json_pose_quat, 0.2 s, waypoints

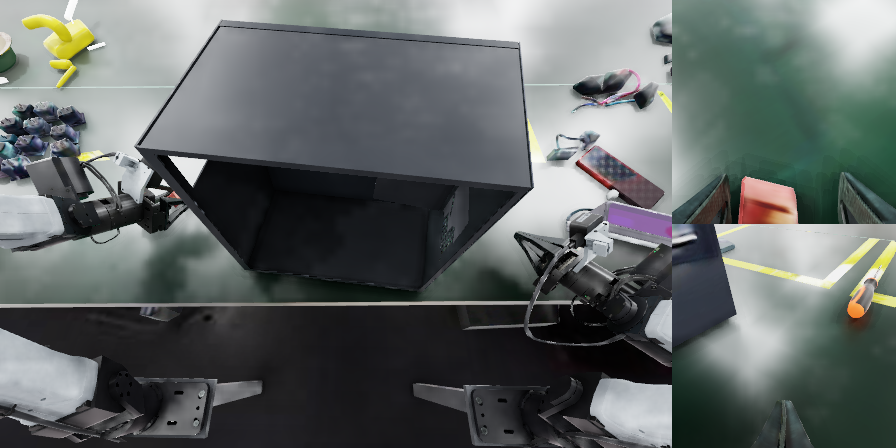R 281 -332 59, 78 56 -28, 57 -82 -5, 0. L 382 355 16, 65 -44 -62, -55 -84 1, 55. Camera 54 6 554, 45 1 -89, 2 -100 0
{"right": {"position": [0.281, -0.332, 0.059], "rotation": [0.199, -0.766, -0.228, -0.567], "gripper": 0.000}, "left": {"position": [0.382, 0.355, 0.016], "rotation": [0.130, 0.863, -0.255, 0.417], "gripper": 0.055}}

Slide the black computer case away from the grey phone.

{"right": {"position": [0.283, -0.335, 0.064], "rotation": [0.191, -0.760, -0.236, -0.574]}, "left": {"position": [0.369, 0.360, 0.038], "rotation": [0.135, 0.860, -0.258, 0.419], "gripper": 0.056}}
